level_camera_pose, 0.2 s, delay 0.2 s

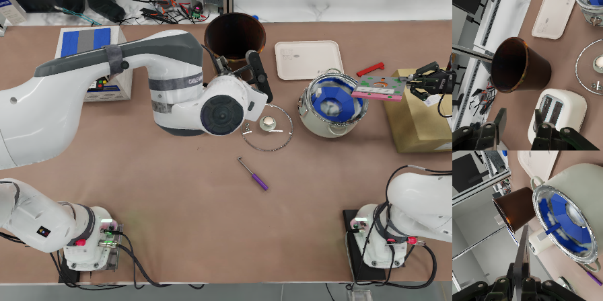R 594 776 539, -93 28 24, 12 84 -53, 10. L 5 637 454, 5 69 72, 39 65 -66, 35. Camera 1061, -1 94 35, 100 1 0
R648694385407528524512584447010 L501659364505569572539565434035

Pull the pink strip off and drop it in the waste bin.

R615695390403521509512580442000 L513664357524561575526571434035
